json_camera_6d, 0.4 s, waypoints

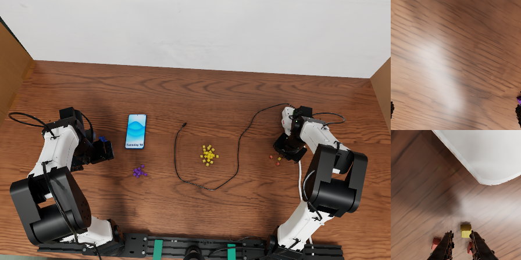R 334 97 924, -1 43 90, 74 61 -29, 12. L -344 115 830, -1 47 88, 94 -30 17, 95. Camera 884, 2 -46 -89
{"right": {"position": [0.334, 0.097, 0.924], "rotation": [0.674, -0.662, 0.327, 0.738, 0.611, -0.285], "gripper": 0.012}, "left": {"position": [-0.344, 0.115, 0.830], "rotation": [-0.344, -0.832, 0.436, 0.939, -0.297, 0.174], "gripper": 0.095}}

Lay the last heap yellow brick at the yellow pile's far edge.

{"right": {"position": [0.335, 0.107, 0.934], "rotation": [0.661, -0.660, 0.358, 0.751, 0.584, -0.309], "gripper": 0.013}, "left": {"position": [-0.345, 0.115, 0.830], "rotation": [-0.343, -0.831, 0.438, 0.939, -0.297, 0.172], "gripper": 0.095}}
